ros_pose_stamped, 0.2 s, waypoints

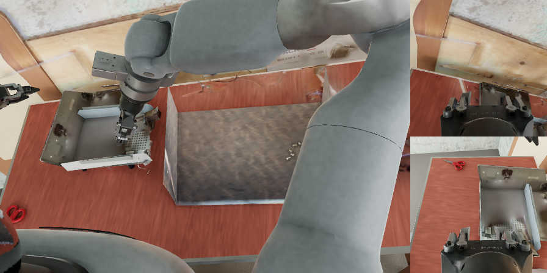R 393 161 208, -6 54 -84, 99 12 0, 49. L 527 457 205, 69 -22 -69, 13 -90 42, 49. Camera -5 -206 857, 50 21 -84, 11 -98 -18
right_pose: {position: {x: 0.3934, y: 0.1615, z: 0.2080}, orientation: {x: -0.637, y: -0.717, z: -0.189, w: 0.211}}
right_gripper: {position: 0.0490}
left_pose: {position: {x: 0.5272, y: 0.4566, z: 0.2052}, orientation: {x: 0.908, y: 0.139, z: 0.353, w: 0.177}}
left_gripper: {position: 0.0488}

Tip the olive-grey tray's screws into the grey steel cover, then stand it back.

right_pose: {position: {x: 0.3922, y: 0.1604, z: 0.2063}, orientation: {x: -0.639, y: -0.714, z: -0.191, w: 0.214}}
right_gripper: {position: 0.0502}
left_pose: {position: {x: 0.5282, y: 0.4554, z: 0.2064}, orientation: {x: 0.910, y: 0.133, z: 0.352, w: 0.174}}
left_gripper: {position: 0.0502}
